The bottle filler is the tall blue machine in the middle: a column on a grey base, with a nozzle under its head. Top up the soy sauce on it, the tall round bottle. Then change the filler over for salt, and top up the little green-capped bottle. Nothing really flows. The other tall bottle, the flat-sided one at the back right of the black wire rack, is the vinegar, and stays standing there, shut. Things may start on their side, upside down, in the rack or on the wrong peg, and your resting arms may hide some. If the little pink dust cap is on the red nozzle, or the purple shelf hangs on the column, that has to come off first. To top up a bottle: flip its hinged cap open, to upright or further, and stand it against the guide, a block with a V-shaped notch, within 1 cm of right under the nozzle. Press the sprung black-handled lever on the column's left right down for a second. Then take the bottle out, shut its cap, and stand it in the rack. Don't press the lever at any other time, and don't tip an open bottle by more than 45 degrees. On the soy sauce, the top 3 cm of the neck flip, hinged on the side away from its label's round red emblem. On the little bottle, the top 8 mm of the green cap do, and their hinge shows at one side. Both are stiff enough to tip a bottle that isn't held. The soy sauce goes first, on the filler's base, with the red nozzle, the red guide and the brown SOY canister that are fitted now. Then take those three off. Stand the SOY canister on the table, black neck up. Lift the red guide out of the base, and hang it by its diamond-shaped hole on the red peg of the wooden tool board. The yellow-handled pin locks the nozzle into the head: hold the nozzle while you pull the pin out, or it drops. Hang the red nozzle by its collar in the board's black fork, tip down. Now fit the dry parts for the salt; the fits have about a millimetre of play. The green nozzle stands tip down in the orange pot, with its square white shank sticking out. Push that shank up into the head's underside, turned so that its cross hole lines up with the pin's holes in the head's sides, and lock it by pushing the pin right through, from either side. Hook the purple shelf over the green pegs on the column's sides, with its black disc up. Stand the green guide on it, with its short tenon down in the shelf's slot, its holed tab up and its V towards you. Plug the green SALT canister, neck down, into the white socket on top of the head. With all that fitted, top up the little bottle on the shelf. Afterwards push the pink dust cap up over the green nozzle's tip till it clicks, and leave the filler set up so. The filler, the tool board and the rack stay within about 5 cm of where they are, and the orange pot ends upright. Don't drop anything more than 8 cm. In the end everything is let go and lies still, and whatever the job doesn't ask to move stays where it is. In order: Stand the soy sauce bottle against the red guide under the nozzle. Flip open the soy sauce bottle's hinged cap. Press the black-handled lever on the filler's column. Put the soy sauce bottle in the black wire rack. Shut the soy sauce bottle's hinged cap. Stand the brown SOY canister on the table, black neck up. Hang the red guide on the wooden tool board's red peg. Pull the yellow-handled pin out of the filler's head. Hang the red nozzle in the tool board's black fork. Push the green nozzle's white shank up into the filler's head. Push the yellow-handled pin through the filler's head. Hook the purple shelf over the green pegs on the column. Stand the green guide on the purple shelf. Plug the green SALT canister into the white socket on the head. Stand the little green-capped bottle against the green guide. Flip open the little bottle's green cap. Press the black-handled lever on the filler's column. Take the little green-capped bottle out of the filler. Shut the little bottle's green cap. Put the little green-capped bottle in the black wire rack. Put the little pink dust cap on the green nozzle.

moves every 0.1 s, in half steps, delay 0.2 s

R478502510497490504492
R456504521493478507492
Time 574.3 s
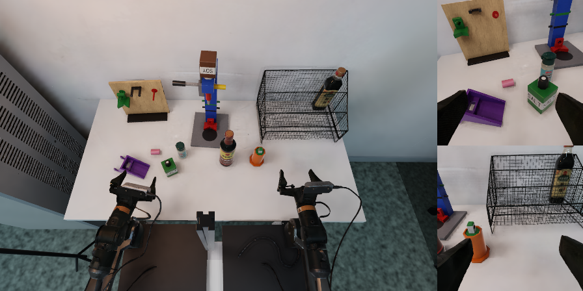C563 R573696330501522597600499499100 L434698321515535593598508482100

R434502531490470510500
R420498537492466513500
R434494531496474511500
R433488533498478512500
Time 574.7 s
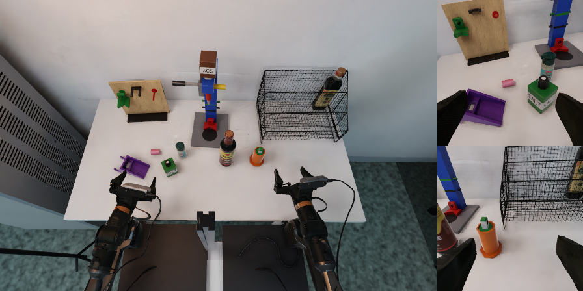C563 R562699334483531594599504517092 L434698321515535593598508482100

R427488534496480511500
R418488539494480511500
R444486531499490508500
R446488529501500504500
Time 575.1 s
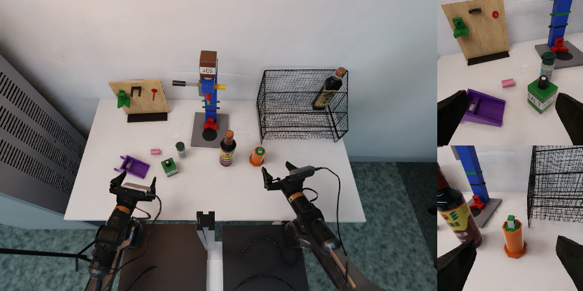C563 R549700338467535588594512531092 L434698321515535593598508482100

R440492530500504500500
R429498534496504497500
R454496531498506498500
R449496524503508496500
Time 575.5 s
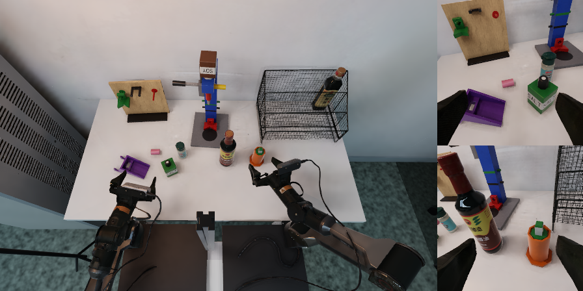C563 R539700341464537586593514533092 L434698321515535593598508482100

R435500521503512494500
R423502523501516494500
R448498519503514494500
R451500514503516492500
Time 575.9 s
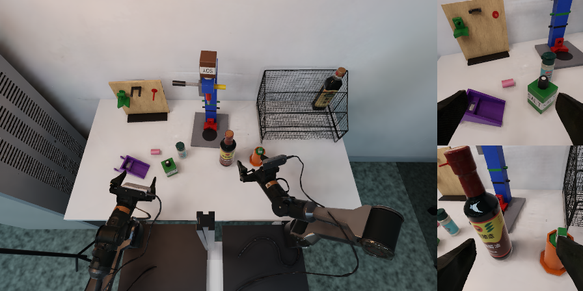C563 R529701344469539587595512529092 L434698321515535593598508482100

R452500510505518493500
R450502510505520493500
R460502509505518493500
R474500508503514492500
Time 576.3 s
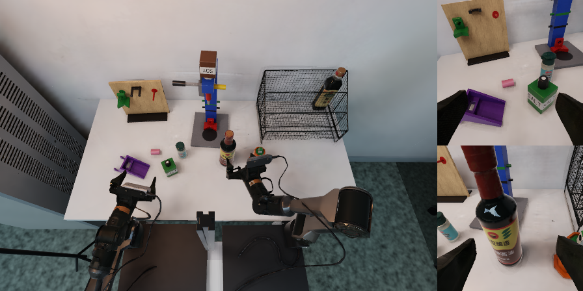C563 R520702345477539589597509521092 L434698321515535593598508482100

R481500505503514492500
R483500505505514493500
R483500505505514493500
R485498505505512495500
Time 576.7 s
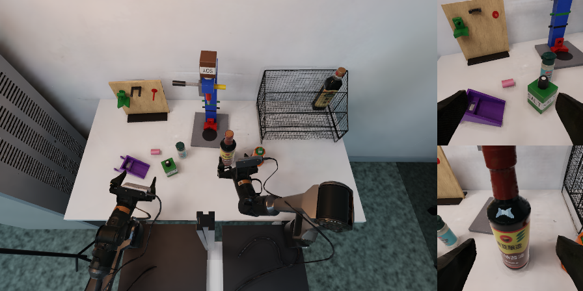C563 R515703346485539591599506514092 L434698321515535593598508482100

R485498504505512495500
R491498503503508494500
R491500503503512494500
R491500505505514493500
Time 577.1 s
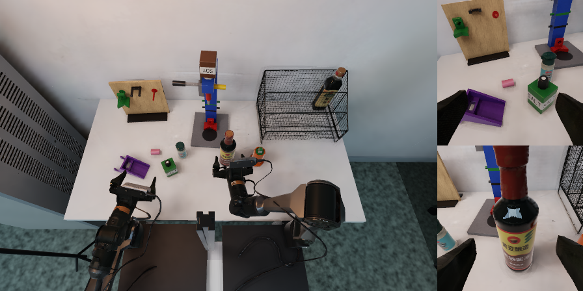C563 R513703346490538592600504509092 L434698321515535593598508482100

R493500505505516493500
R497498504505514493500
R502498502503508494500
R504496503503504496500
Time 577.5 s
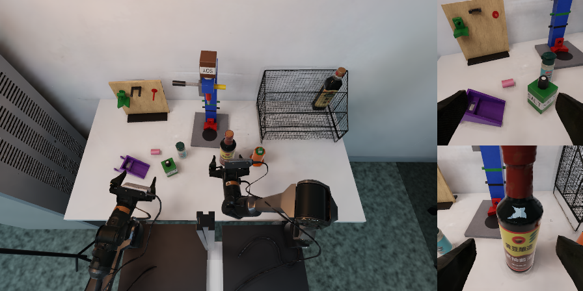C563 R511703346497537593600502502092 L434698321515535593598508482100

R502498502
R502498502
R502496502
hold
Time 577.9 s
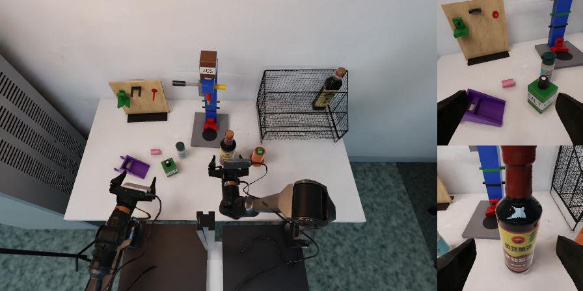C563 R512703346499537593600501501092 L434698321515535593598508482100

hold
hold
hold
hold
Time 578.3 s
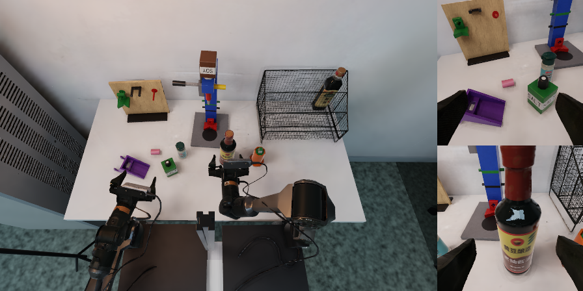C563 R512703347500536593600500500092 L434698321515535593598508482100

R502504521505506497500
R505506539507510495500
R506506536507508497500
R504504537506504499500
R502504537
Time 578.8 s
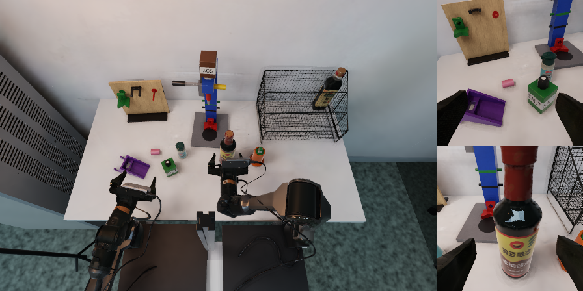C563 R512704350504534594600497497092 L434698321515535593598508482100

R500504536506502503500
R498504526
R496506522
R497506520
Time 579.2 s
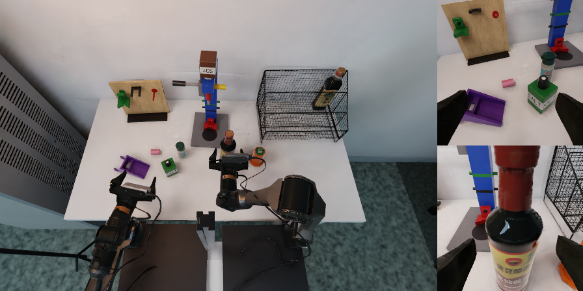C563 R513705355506532595600496495092 L434698321515535593598508482100

R497506520
R495506519
R495508519
R495510519
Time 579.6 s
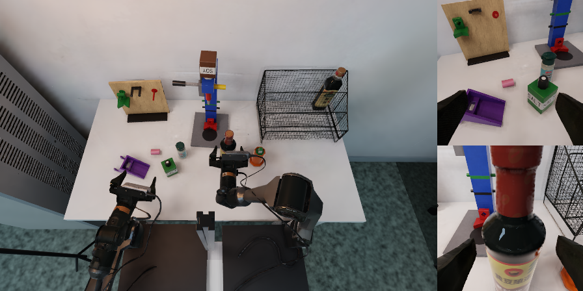C563 R513705358507530595600496494092 L434698321515535593598508482100

R493508515
R494506509
R493504505
R495504503
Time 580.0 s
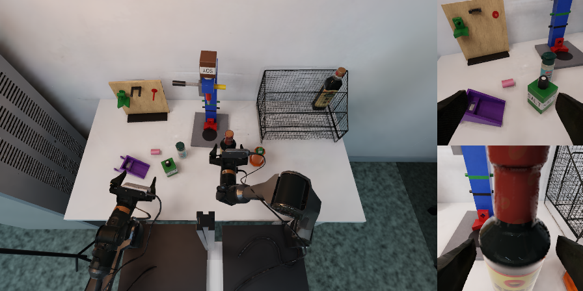C563 R513706360507530595600496494092 L434698321515535593598508482100

R495504503
R495504503497498504460
R496504501498498502460
R498502500498498502470
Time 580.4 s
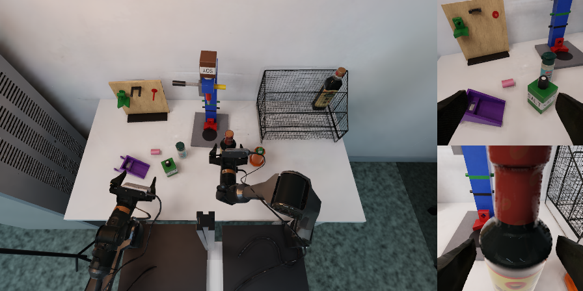C563 R513706360506531595600497495070 L434698321515535593598508482100

R500500500500500500486
R500500500500500500487
R500500500500500500487
hold
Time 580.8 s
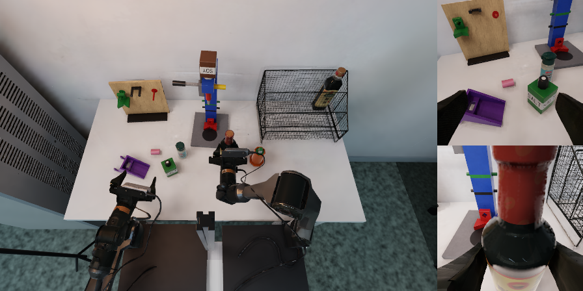C563 R513706360506531595600497495062 L434698321515535593598508482100

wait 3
R500490500 L523482508496512499460
R500478500 L546462516492522497460
R500478500 L544460516494522497460
R498474500 L551448521497520495460
R500468500 L559450524495522495460
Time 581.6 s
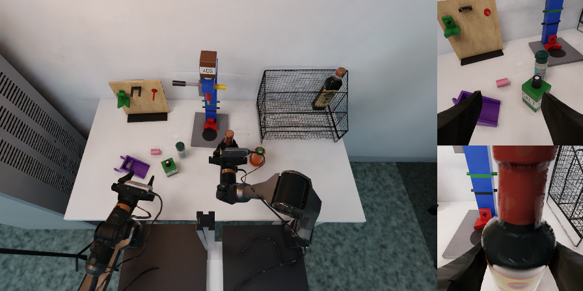C563 R513706360505533594600497496062 L439695322522538590596507473054

R500462500504502503490 L570444530493524495464
R500460500506502503490 L557452524495520495480
R502458502508502503490 L559452524495516495500
R501454504510502504490 L562454527493516493500
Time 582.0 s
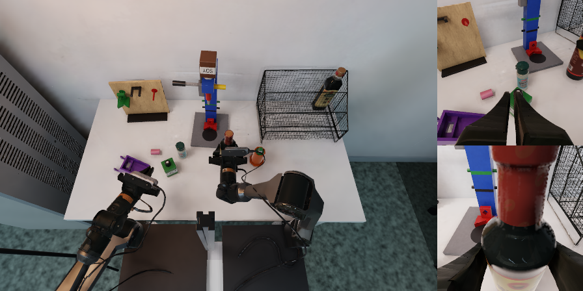C563 R513706360505535593600496496062 L448688326534542584592505460000

R501450504510502504490 L572448531493518493500
R501450504511504504490 L558456526497514495500
R501452506511504504490 L560458527498512498500
R501452508513504504490 L564458527496512497500
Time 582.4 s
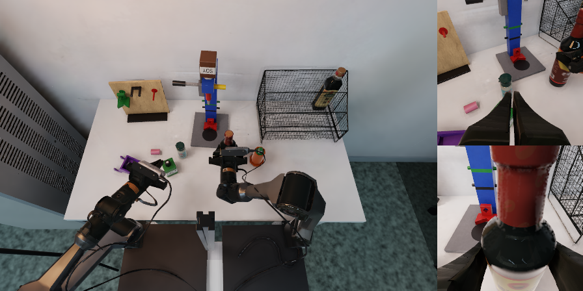C563 R512707359504537593600496497062 L457681329543545578587500451000

R501450508513504504490 L574450531496514497500
R501450508513504504490 L558458526499510496500
R494450509513496504490 L561462525498510498500
R488450510515488507490 L567464526496510497500
